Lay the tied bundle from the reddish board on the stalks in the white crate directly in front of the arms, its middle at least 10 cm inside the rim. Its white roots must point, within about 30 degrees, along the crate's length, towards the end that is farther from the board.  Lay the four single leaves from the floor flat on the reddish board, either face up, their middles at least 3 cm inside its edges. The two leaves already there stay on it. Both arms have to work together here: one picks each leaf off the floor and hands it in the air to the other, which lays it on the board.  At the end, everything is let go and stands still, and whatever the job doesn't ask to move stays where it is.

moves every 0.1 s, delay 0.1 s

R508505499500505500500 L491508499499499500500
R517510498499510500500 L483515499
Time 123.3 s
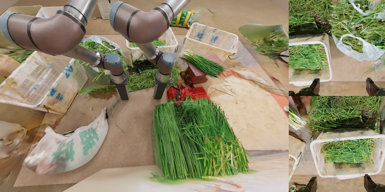C562 R562578498498586552400502494087 L429580491498588547400500495087

R537521496498523500500 L462534497496497500500
R555531494497534500500 L444550496494496500500
R569539492497543501500 L429563492492495499500
R578545491497549501500 L419571489492494499500
R583548490497552502500 L415574481491494499500
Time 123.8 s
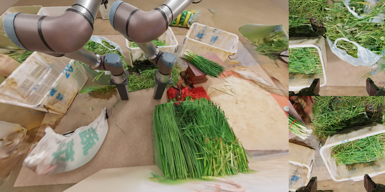C562 R576586497513587547403502524087 L415593490497591542400500492087

R585549489497553502500 L413574474491494499500
R585550489497554503500 L413572463491494499500
R585550489497554503500 L414569455491494499500
R584551489497554503500 L418564443491493498500
R584552488498554503500 L421559434491493498500
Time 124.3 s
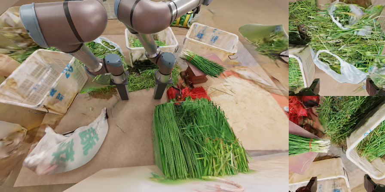C562 R602601494533589531430501572087 L389615481495594533401500485087

R581555488498554503500 L427552423491493498500
R579558488499554503500 L432546415491494498500
R575563489499554504500 L439539407491494498500
R572567489500553504500 L445533401491494498500
R567571489500553504500 L452532397491494498500
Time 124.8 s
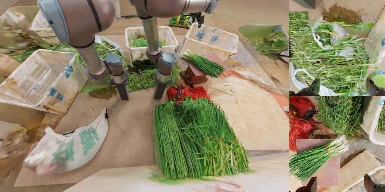C562 R626618491540591508480501598087 L367629456495597524402500479087

R563574490500553503500 L457532394491493498500
R556579490501554503500 L463538393491493497500
R551583491501554503500 L467543394491493497500
R543587491502554503500 L474552397491493497500
R537589492502554503500 L479559400492494497500
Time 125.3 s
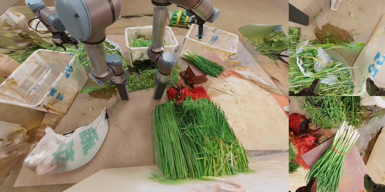C562 R644641488535593487535500594087 L355640425496599514404500472087

R530595492502546503500 L487569405492494497500
R525599493502538502500 L493577410492494497500
R518588494501525501500 L500585418491494497500
R513576496500515500500 L506591424491494497500
R507553496500508500500 L509581439492494497500
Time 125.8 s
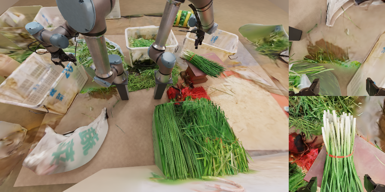C562 R652671486525594476570500571087 L352665396498600505406500465087

R504533498500504500500 L510569452494495498500
R502518498 L509547468496497498500
R501509499 L506529481498498499500
R500505499 L504516490
R500503500 L502508495
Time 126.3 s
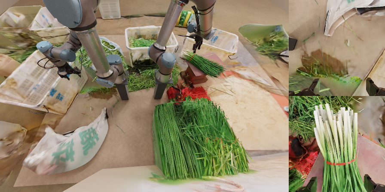C562 R653677485524594475572500570087 L354679387500600501408500462087

L501504497
L500502498
hold
hold
hold
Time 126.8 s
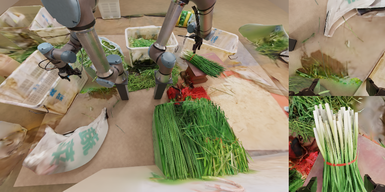C562 R653677485524594475572500569087 L354680386500600500408500462087

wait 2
R500505500500498500500 L504510501
R501512501500495500500 L508521501500498500500
R502525501500493500500 L516549501500496500488
R503537502500491500500 L524573502500494500488
R503542501500492500500 L527593502500492500479
R502545501500494500500 L530605502500492500479
R501541500500497500500 L527612501500491500477
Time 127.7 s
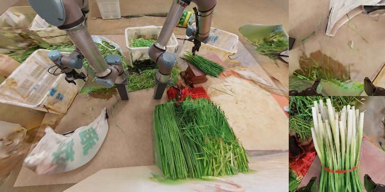C562 R654686486526594477567500575087 L359699386500600500410500457075

R500536500 L525615501500491500483
R500531500 L519617501500491500479
R500527500 L515618501500491500483
R500525500 L517618504500493500479
R500524500 L519618508500496500483
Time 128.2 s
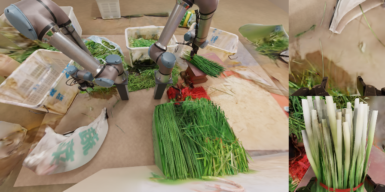C562 R654696486526594477566500575087 L364734387500600500414500449054

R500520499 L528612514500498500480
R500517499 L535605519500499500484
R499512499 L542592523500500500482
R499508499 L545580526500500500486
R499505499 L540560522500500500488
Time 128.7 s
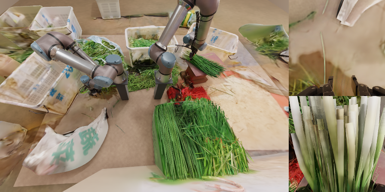C562 R654701486526594478566500575087 L373766392500600500415500447034

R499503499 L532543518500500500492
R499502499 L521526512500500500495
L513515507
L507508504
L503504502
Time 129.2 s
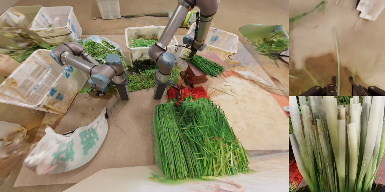C562 R654702486526594477566500575087 L381776396500600500415500447025

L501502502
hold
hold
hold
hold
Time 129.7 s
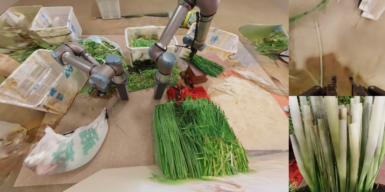C562 R654702486526594477566500575087 L381777397500600500415500447025

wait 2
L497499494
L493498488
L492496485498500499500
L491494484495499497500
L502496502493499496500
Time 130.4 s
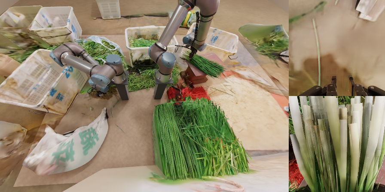C562 R654702485526594477566500575087 L380776394501600499415500447025

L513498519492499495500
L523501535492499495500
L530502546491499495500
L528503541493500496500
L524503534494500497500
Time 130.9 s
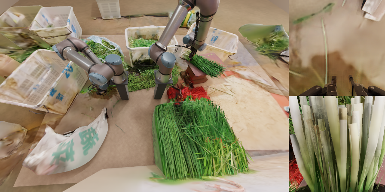C562 R654702485526594477566500575087 L385776403506599492416500446025

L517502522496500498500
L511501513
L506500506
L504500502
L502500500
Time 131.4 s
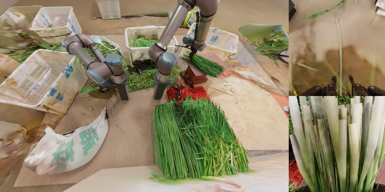C562 R654702486526594477566500575087 L388777408507599488416500446025

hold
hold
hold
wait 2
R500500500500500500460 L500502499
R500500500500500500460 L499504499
